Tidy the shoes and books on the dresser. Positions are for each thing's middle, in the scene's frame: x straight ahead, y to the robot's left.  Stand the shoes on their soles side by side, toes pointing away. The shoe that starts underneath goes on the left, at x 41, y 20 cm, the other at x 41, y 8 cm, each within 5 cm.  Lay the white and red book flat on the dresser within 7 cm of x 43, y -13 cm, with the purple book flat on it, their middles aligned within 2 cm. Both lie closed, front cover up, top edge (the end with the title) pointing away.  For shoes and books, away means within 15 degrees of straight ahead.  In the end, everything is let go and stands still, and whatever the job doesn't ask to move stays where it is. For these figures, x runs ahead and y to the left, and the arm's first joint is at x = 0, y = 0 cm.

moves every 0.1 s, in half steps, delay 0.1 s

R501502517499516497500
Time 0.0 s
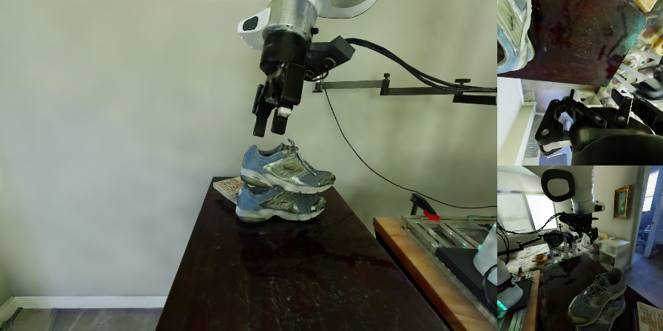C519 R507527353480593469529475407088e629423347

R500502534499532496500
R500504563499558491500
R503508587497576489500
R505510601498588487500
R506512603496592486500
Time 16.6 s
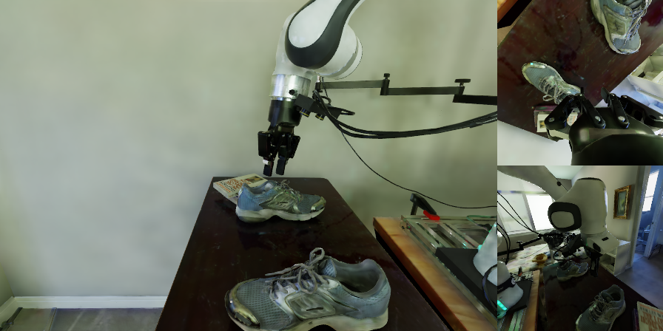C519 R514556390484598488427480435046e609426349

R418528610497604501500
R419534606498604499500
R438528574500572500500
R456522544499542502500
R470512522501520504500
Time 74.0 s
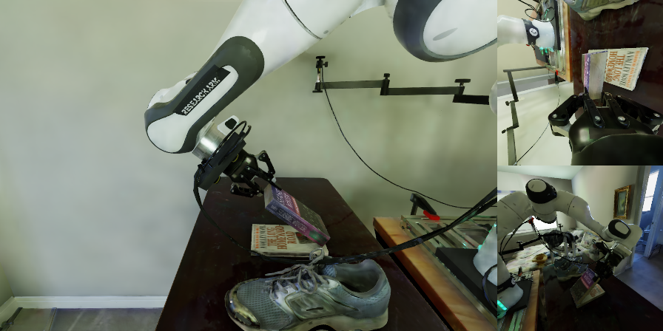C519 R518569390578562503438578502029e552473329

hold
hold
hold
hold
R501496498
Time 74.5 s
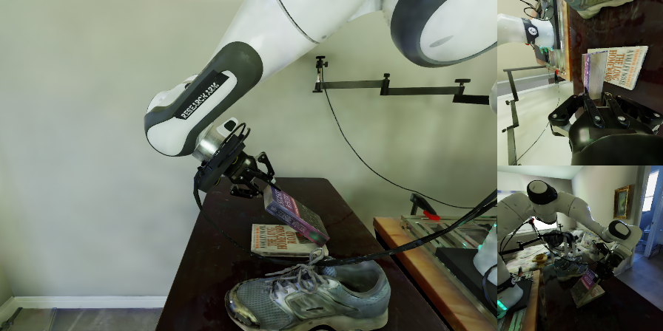C519 R518570390579562504438579503029e552474329

R501496498
R501496496
R501496496
R501498496
hold
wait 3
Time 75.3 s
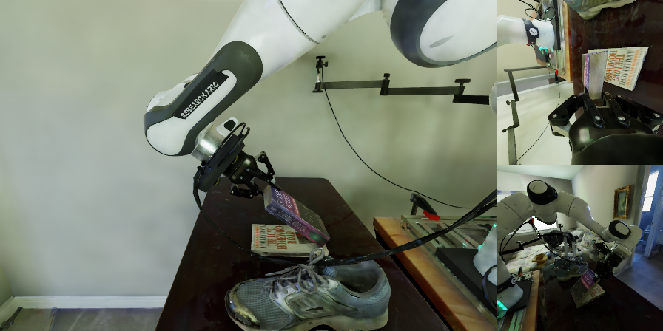C519 R518570390579561503439579503029e552474329

hold
hold
hold
R497510497496502501529
R496520494492504499529
R486540498492504499529
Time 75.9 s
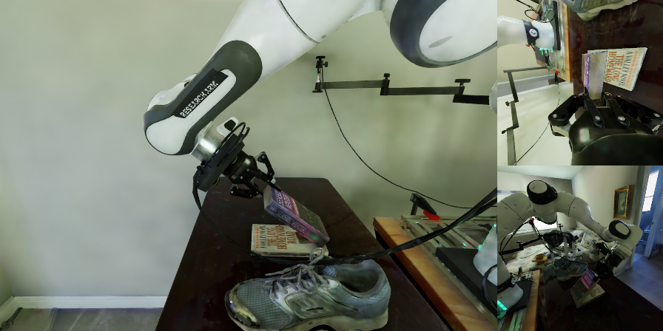C519 R518570389579562502438579503033e552474330

R477562501494502498520
R474572502496500499511
R476574503
R474564502
R472554501
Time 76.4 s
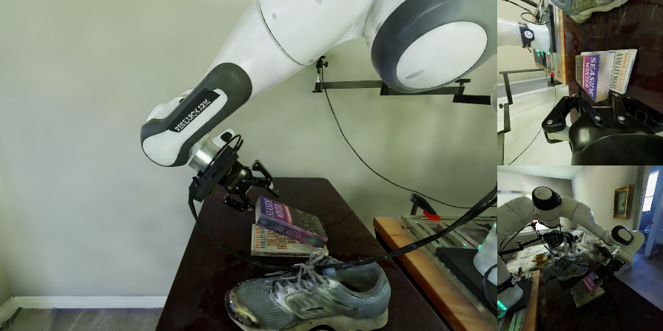C519 R515578389579561499439579501057e549481333

R462536500
R456522500
R445508501
R441502502
R440468503
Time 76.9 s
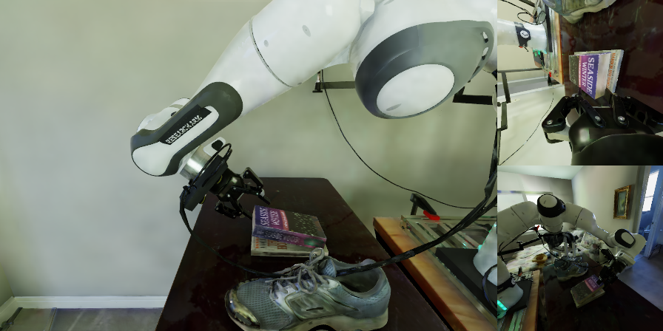C519 R509582389579561499439579501057e547488337

R444440505
R451418503502498507500
R455408502502496513500
R473418500502494520500
R487424494502492526500
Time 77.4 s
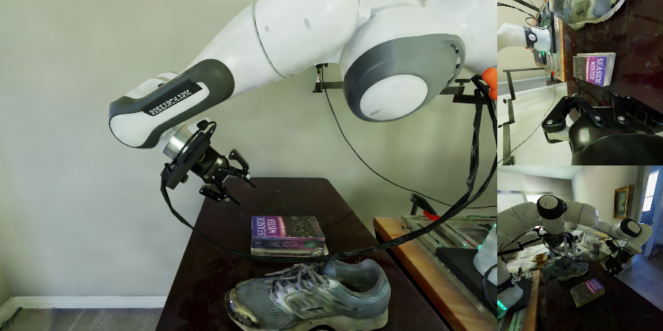C519 R500569389577564499436577500057e547488342

R503436490501490530500
R515446486500488534500
R525452481497486535500
R532456479497486535500
R535460478494486536500
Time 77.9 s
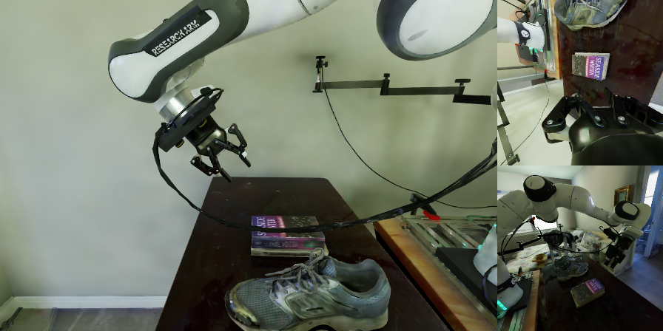C519 R496555388564577503423564499057e554470334

R537462476494484536500
R535466478493484534500
R533470477494484532500
R528484480494488523500
R524498485495490515500
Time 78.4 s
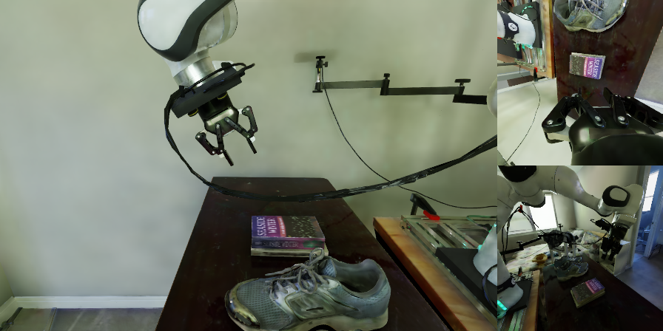C519 R498545386547588504412547494057e566451328

R518510491498490508500
R513514498501490504500
R508516501503490503500
R506512502503492503500
R503508499503494503500
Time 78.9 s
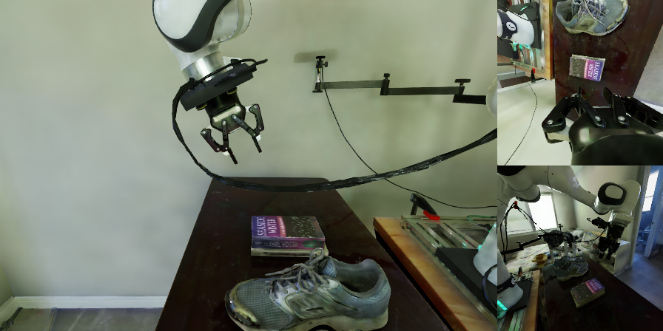C519 R500545385544590503411544491057e571446328

hold
hold
hold
hold
hold
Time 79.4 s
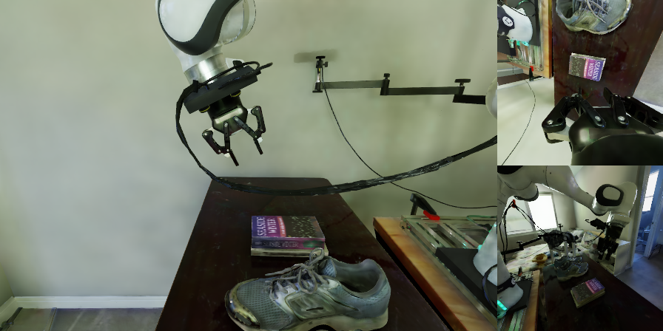C519 R501545384543590505410543489057e573445327

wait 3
R499502504
R499502504
R499502504
R499502504
hold
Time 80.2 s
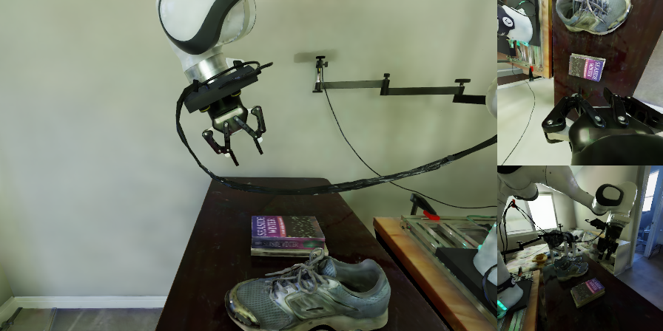C519 R501545384542590505410543489057e573445327

hold
hold
hold
hold
hold
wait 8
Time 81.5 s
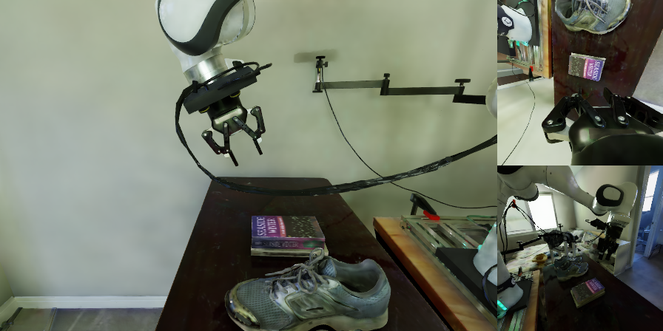C519 R501546385543590505410543490057e572445327

done
